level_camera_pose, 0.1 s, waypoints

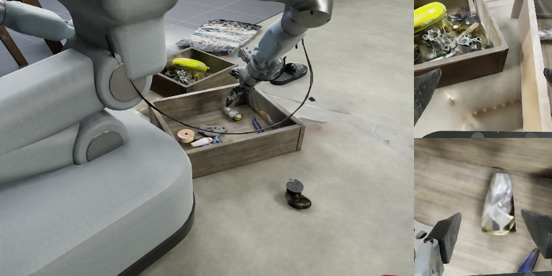R 106 681 1183, -31 86 41, 79 0 61, 67. L -223 551 1266, 72 57 40, 49 -1 -87, 101. Camera 775, 0 59 81, 100 0 0
R527670546469586541579500561067 L444638567572557540549499413101

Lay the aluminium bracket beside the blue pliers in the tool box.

R523667541465587534567498574073
